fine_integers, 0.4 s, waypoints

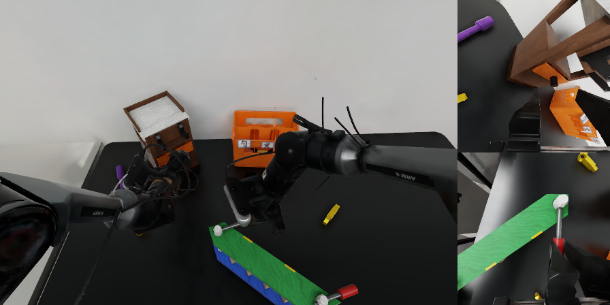R 267 7 123, -11 33 -94, 94 33 1, 16. L 419 195 129, 87 1 -50, 42 -57 71, 67. Camera 27 36 628, 65 3 -76, -1 -100 -4
26713,712,12266,-16450,-23134,-3031,1597,41896,19518,12870,21111,11116,12338,6721

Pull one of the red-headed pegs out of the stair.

26962,84,12462,-16524,-23064,-2946,1452,41851,19490,12831,21134,11112,12404,6816
